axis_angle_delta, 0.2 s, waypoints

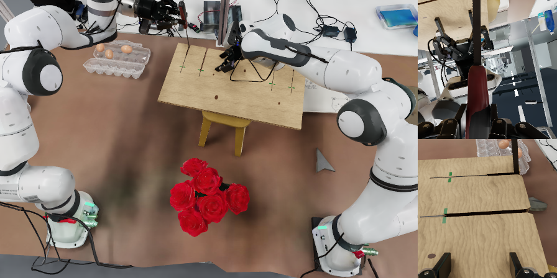R 619 -3 257, 11 64 -76, 98 -17 0, 71. L 670 148 430, -11 -99 -13, 97 -13 22, 30. Camera -206 -18 1196, 44 3 -90, 9 -100 2

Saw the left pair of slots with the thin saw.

right position: 0.2 -0.1 -1.4; rotation: -0.10 0.48 0.87 0.5; gripper: 7.0
left position: 0.1 -0.2 -0.7; rotation: 0.02 -0.32 0.95 0.5; gripper: 0.0
